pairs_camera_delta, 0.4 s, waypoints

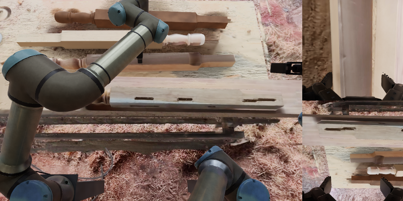R 410 -100 659, -1 -17 99, -100 -1 -2, 87. L -52 -210 1061, -1 69 72, 0 72 -69, 88. Camera 1008, 1 -33 -94

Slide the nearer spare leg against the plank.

L: position x=+0 y=+5 z=+3 rotation rx=+0.4 ry=+0.6 rz=+0.3
